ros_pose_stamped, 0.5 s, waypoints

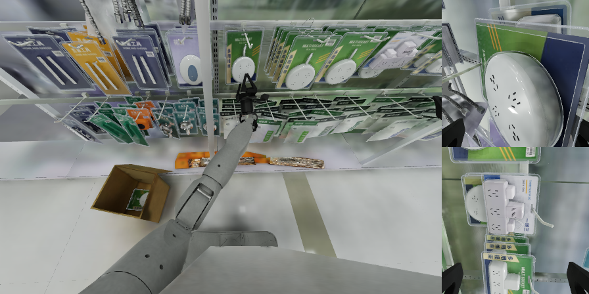R 524 -616 925, 100 5 -4, 4 0 100, 89. L 761 -48 789, 74 13 66, 65 10 -75, 89. Base. Camera 160 59 1164, 54 0 -84, 0 -100 0
right_pose: {position: {x: 0.5240, y: -0.6159, z: 0.9248}, orientation: {x: 0.495, y: 0.522, z: 0.504, w: 0.478}}
right_gripper: {position: 0.0892}
left_pose: {position: {x: 0.7609, y: -0.0482, z: 0.7893}, orientation: {x: -0.317, y: 0.262, z: -0.589, w: 0.695}}
left_gripper: {position: 0.0890}
base: {forward: 0.0000, left: 0.0000, turn_left: 0.000}

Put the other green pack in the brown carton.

right_pose: {position: {x: 0.5239, y: -0.6159, z: 0.9248}, orientation: {x: 0.495, y: 0.522, z: 0.504, w: 0.478}}
left_pose: {position: {x: 0.7309, y: -0.0524, z: 0.8003}, orientation: {x: -0.274, y: 0.228, z: -0.601, w: 0.715}}
left_gripper: {position: 0.0739}
base: {forward: -0.0002, left: 0.0000, turn_left: 0.000}
